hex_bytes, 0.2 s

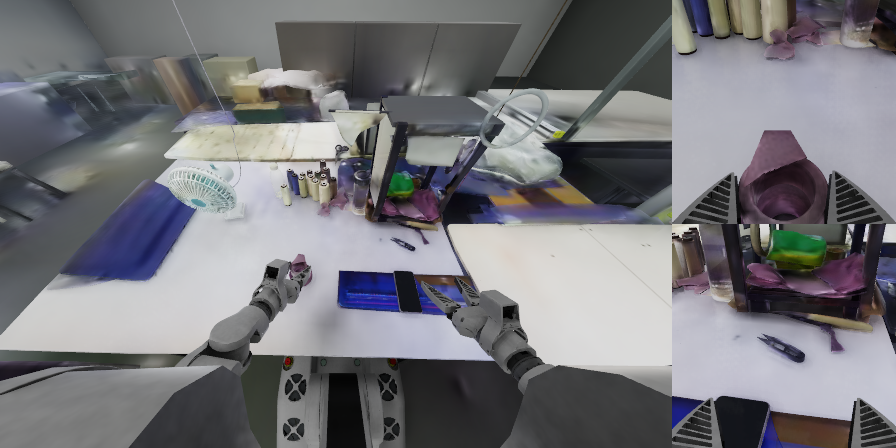R 326 556 246, -10 50 86, 99 0 12, 99. L -129 602 325, 18 59 79, 98 0 -22, 66. Base. Head 0 48. Camera 674, 0 75 66, 100 0 0

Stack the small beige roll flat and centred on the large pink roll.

8008008008008008002827AE7FC83B80780580CCB3800800800800800
